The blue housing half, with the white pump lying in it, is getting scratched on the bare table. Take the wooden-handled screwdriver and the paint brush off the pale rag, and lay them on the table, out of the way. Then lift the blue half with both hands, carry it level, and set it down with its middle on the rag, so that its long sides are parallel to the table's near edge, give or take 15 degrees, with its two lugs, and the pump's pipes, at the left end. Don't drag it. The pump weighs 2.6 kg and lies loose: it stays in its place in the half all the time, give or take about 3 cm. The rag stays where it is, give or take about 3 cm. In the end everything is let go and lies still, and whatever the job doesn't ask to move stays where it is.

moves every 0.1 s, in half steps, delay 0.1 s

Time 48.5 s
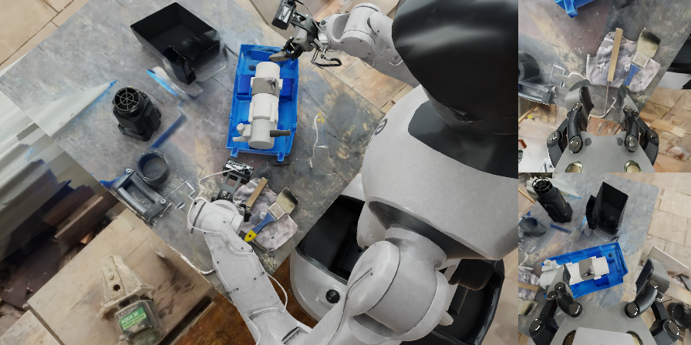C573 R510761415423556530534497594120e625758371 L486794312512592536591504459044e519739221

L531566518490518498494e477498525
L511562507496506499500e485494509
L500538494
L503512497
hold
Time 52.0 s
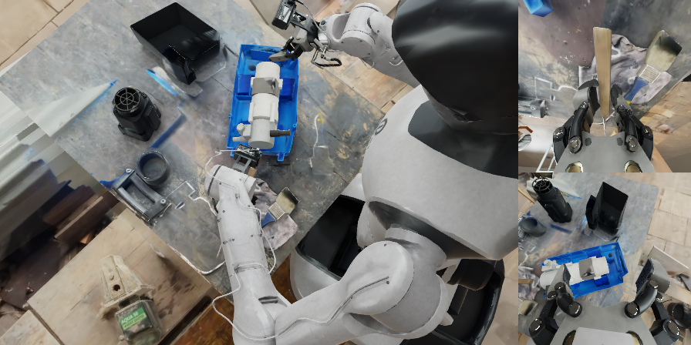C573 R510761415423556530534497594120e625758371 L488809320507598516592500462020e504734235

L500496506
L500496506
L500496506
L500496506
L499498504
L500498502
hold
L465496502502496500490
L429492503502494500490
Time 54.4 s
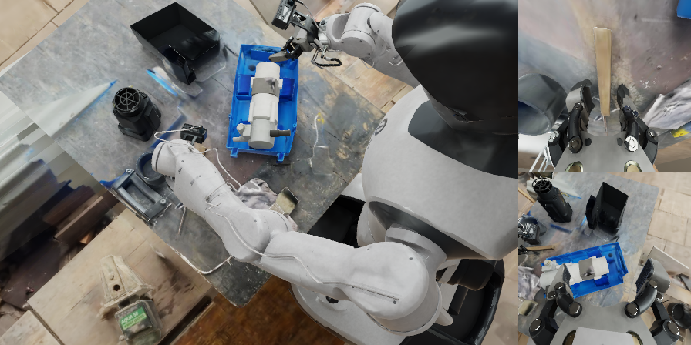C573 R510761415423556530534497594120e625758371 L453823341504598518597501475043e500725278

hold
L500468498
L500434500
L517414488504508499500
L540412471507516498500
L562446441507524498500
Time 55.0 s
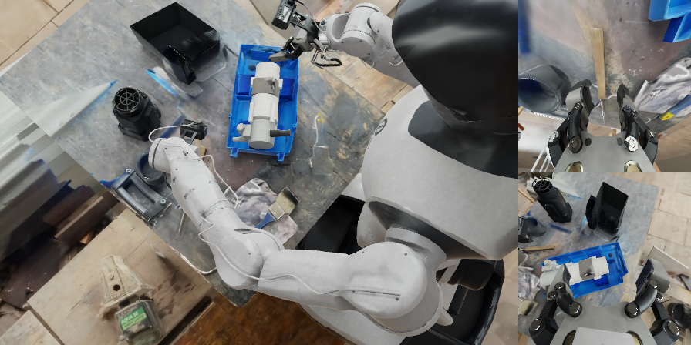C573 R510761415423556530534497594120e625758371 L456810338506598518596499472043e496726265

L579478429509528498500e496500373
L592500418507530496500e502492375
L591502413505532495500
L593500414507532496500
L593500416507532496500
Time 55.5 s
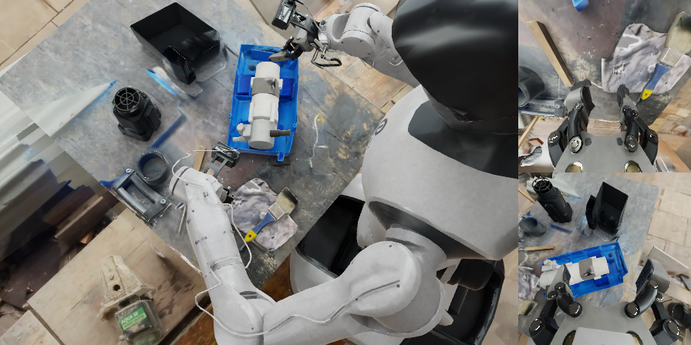C573 R510761415423556530534497594120e625758371 L476805320514596523586500449043e497725235

L593500416506532493500e516462409
L591500417508530494500e514454417
L568512432503522497500
L551522453501514496500
L526514480502508499500
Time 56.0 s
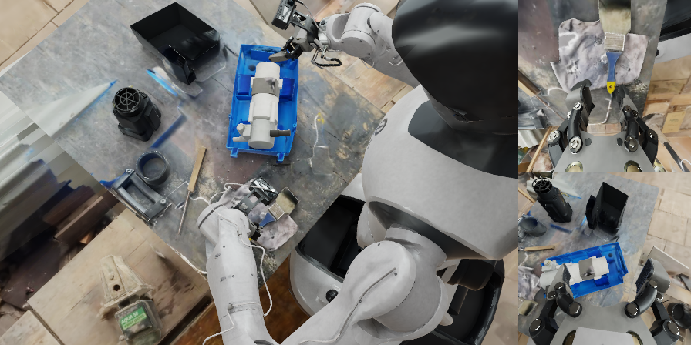C573 R510761415423556530534497594120e625758371 L496806301523594524572501430043e501718215

L511506490e495490497
Le491490502
hold
hold
hold
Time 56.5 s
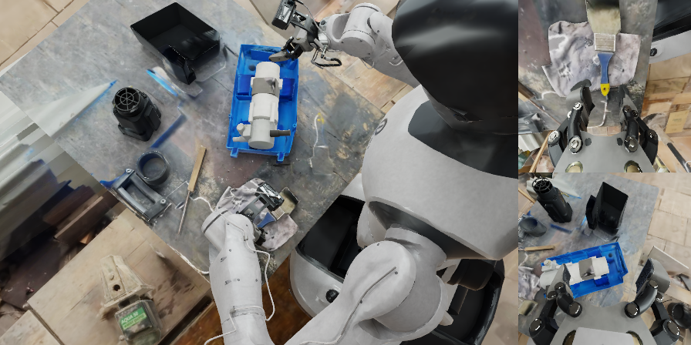C573 R510761415423556530534497594120e625758371 L498808299524594524570501428043e502718215

L508524508492500508500
L515550516484502517500
L524558520485504513500
L519556513487504509500e489524545
L509546504493502504500e488508530
L500534500
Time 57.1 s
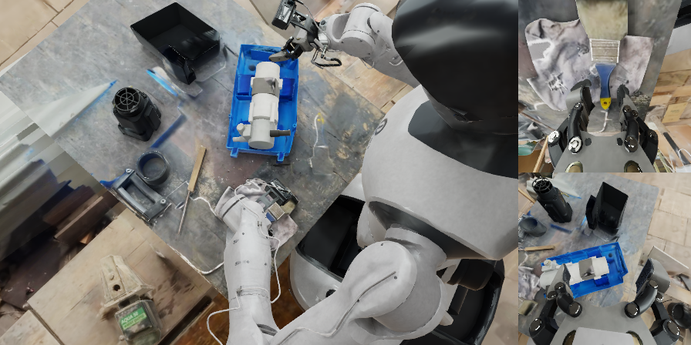C573 R510761415423556530534497594120e625758371 L501819303514598514569500428043e501724222

L496520499500500502460
L500508500500500500460
L502502499500500500471e490490506
L500502498500500500480e490490506
L500502498500500500480
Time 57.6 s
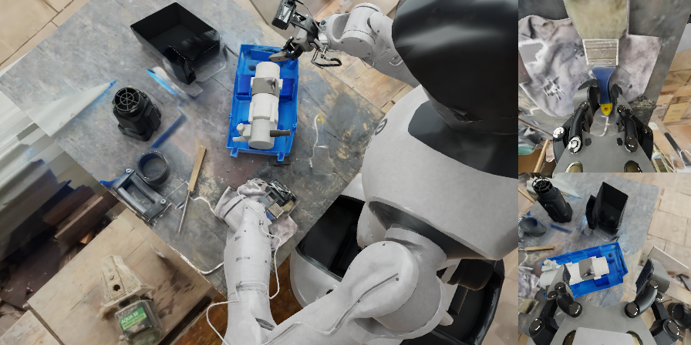C573 R510761415423556530534497594120e625758371 L501822303513598513569501427021e499723224

L500502498498500500480
L500478498
L500456498
L502438509501494502490
L506432516501486502490
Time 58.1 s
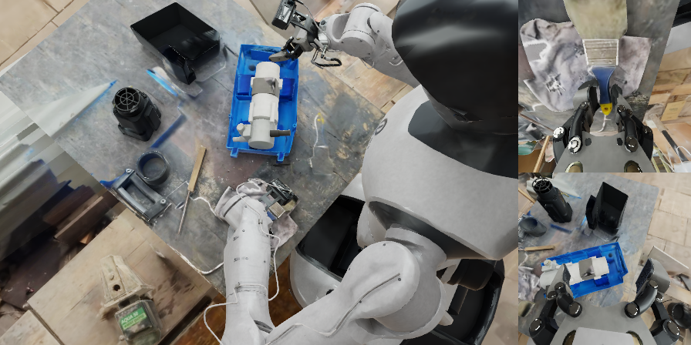C573 R510761415423556530534497594120e625758371 L502817302514598512570499428021e498721224

L515454524502480500490
L516478527501478502490
L513492514500488500490
L509496506
hold
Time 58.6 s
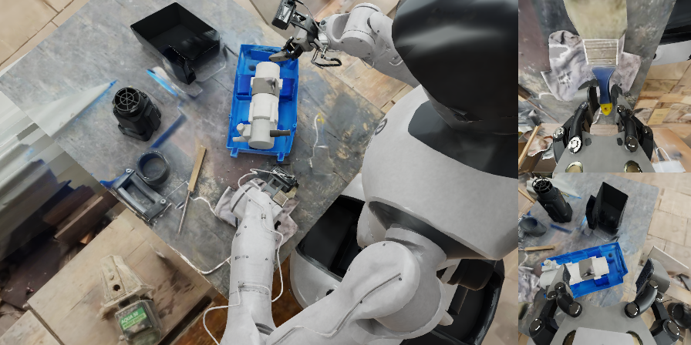C573 R510761415423556530534497594120e625758371 L505809306512598515579500439021e498721223

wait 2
L527494517500494500490
L554488532500488500490
L590482553502484499490
L603480558502480500490
L614482565500482498490
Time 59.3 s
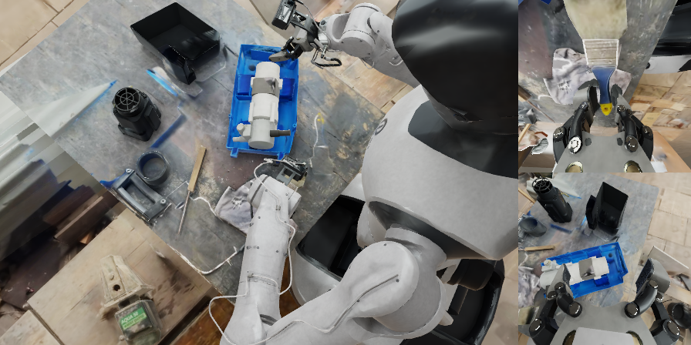C573 R510761415423556530534497594120e625758371 L519806315508598516587501451021e500727231

L608484570501480496490
L602492581503480497490
L594500585500480498490
L585512591498478500490
L577518597500478500490e536522614
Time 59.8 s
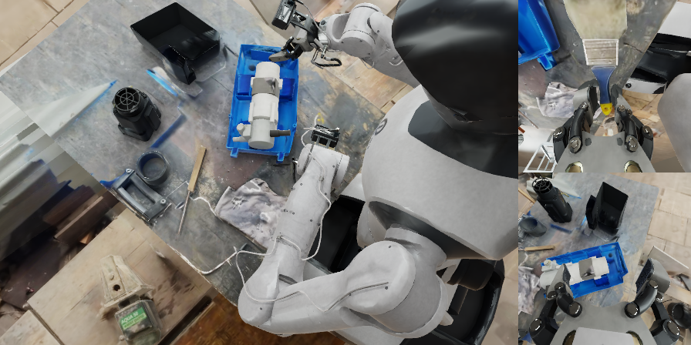C573 R510761415423556530534497594120e625758371 L541804334505598518595501468021e508739250

L568524599500478498490e536510614
L557526603500480500490
L546542581500484502490
L538556561500488500490
L518564525498492500490e527502533
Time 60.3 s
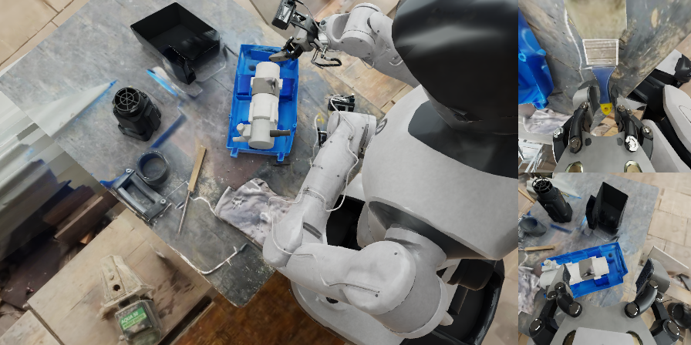C573 R510761415423556530534497594120e625758371 L556812358503598519599500485021e519744274

L505562505e511500515
L495548497
L499532498
L504516499500502500536
L502506499500502500536
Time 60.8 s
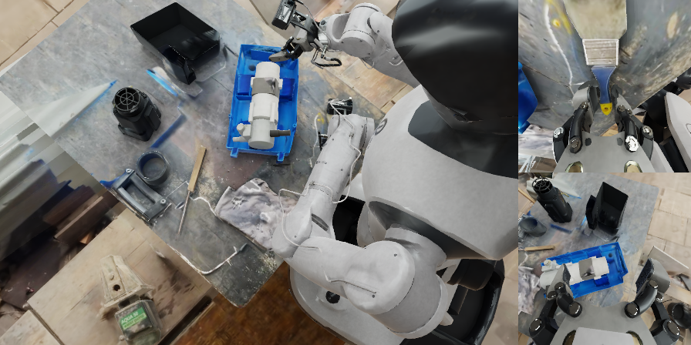C573 R510761415423556530534497594120e625758371 L557823360502598519599500488024e524744278

L502502499500500500529
L500502500500500500510
hold
hold
hold
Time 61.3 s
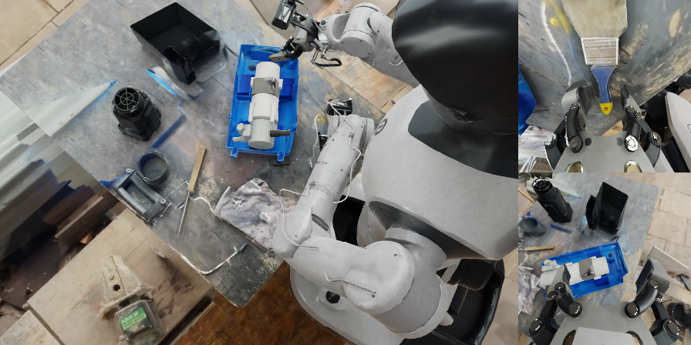C573 R510761415423556530534497594120e625758371 L557824360502598518599500487055e523744278

hold
R502504507499498498495 L502462500
R506510516496496493495 L502426500
R511514530495496488488 L488408497507486496500
R510516533493494488491 L474410487513472491500
R513520540491492485484 L463444474516460483500e457500425
R515522547490492483488 L458472469522450479500e473510403
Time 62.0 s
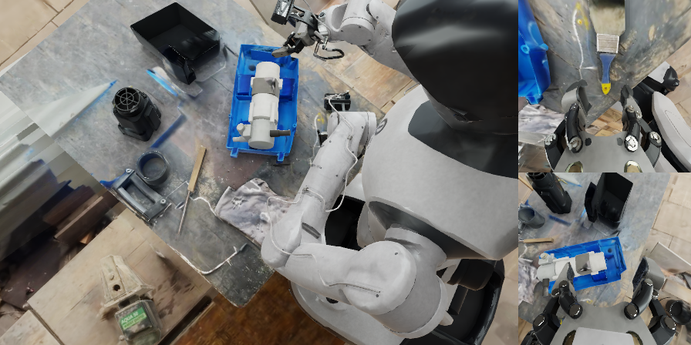C573 R512765419426564522528500596106e623757377 L555806358505597524600495501055e518744271

R512528552490490481480 L452490459520446478500
R505536553489490479486e485472577 L458490461520446476500
R496544549489490479481e483466578 L457492465520446476500
R491548545491490479487 L455494464520444478500
R483550535490490483483 L453496466520444478500e583520399
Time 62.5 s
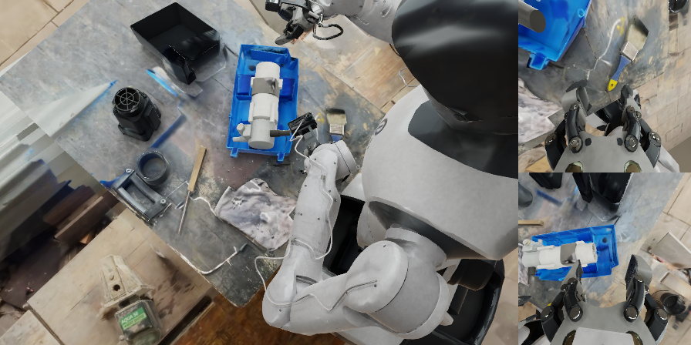C573 R513775430438578507519507598076e618752392 L543803350506588546585471544055e521747245

R476548529489492485489e463470551 L454496468520446476500e598516411
R473550524490492483486e461466550 L451500471521444474495
R474550529494492484490 L449502475518444476495
R471548524491492485486 L446504476518444478500
R470548519491492487491 L446504478520444478500
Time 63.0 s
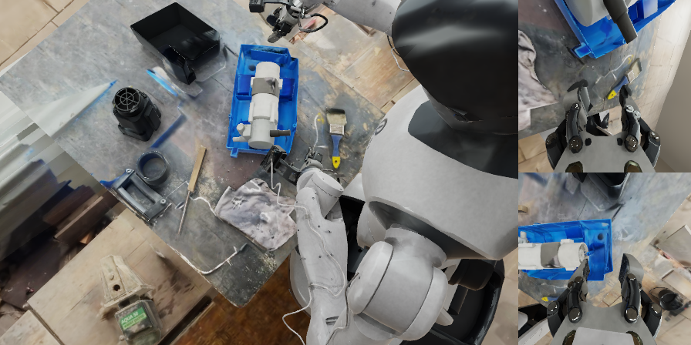C573 R507790437451587494512514598051e606745403 L528801344494576565542443571051e544750226

R472542514492494490490e451470523 L450506479520448478500e605498491
R475538510494496490494e457470522 L451508482517450480500e599498506
R485530509498498493500 L462518495510464484500
R487520503 L473526508507478489500
R490512498 L484514508503490495500
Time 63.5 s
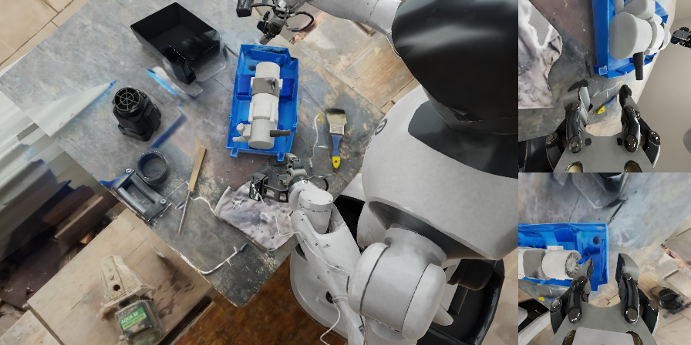C573 R502798439456589488510518598041e596740406 L518803343481569570508430571051e562750226

R497504497 L494506500
hold
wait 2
R484526496506498501500 L496522517
R473552491512498503500 L494542533
R473560485510498500500 L492546541
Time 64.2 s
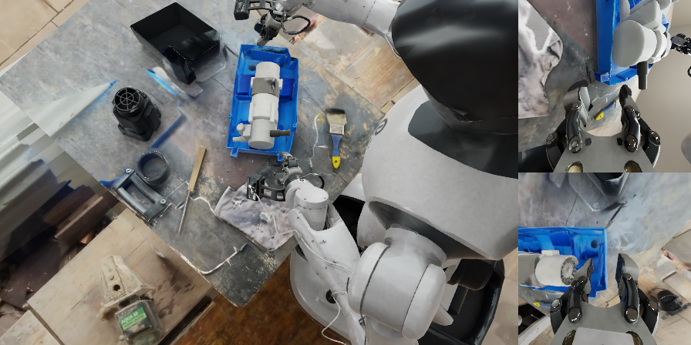C573 R498804439455589492509513599041e593740405 L516809347480569570505429571051e563752231

R476554488 L492544539500498502500
R481542493 L492534533
R483534496 L495526528
R488520499 L493516519500500500493
R492510498 L496510516500502500493
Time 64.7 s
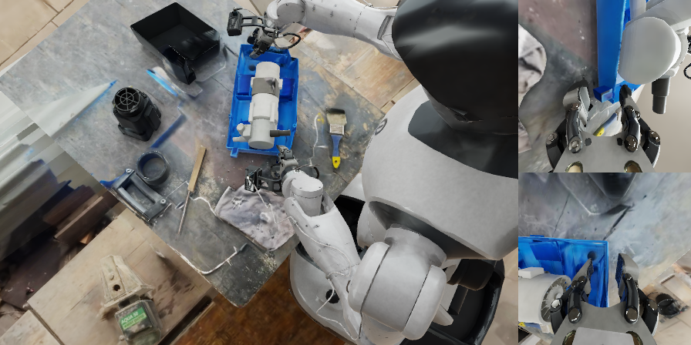C573 R494814437456589494509511599041e588740402 L514817354479569569504430571049e561754240

R496502501502500500460 L498504508500502500460
R498502500502500500460 L501502504502500500460
R499502498500500500473 L501500502502500500462
R500502500500500500483 L501500502500500500462
R500502500500500500483 L501500502500500500463
